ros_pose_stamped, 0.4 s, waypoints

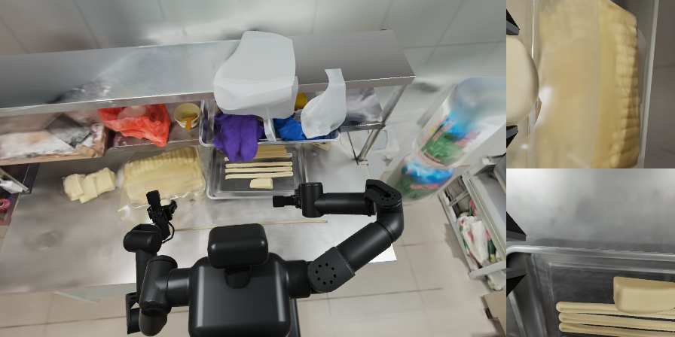R 421 -264 108, 50 -2 -87, 87 0 50, 27. L 419 346 117, 74 19 -65, 23 -97 -2, 81. Camera -159 -40 1373, 51 -2 -86, -6 -100 -1
right_pose: {position: {x: 0.4214, y: -0.2642, z: 0.1082}, orientation: {x: 0.685, y: 0.682, z: 0.176, w: 0.187}}
right_gripper: {position: 0.0268}
left_pose: {position: {x: 0.4192, y: 0.3464, z: 0.1166}, orientation: {x: -0.903, y: -0.099, z: -0.415, w: 0.059}}
left_gripper: {position: 0.0810}

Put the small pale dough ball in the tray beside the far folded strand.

right_pose: {position: {x: 0.4215, y: -0.2641, z: 0.1082}, orientation: {x: 0.685, y: 0.682, z: 0.175, w: 0.186}}
right_gripper: {position: 0.0273}
left_pose: {position: {x: 0.4390, y: 0.1927, z: 0.1138}, orientation: {x: -0.910, y: 0.011, z: -0.414, w: 0.000}}
left_gripper: {position: 0.0757}
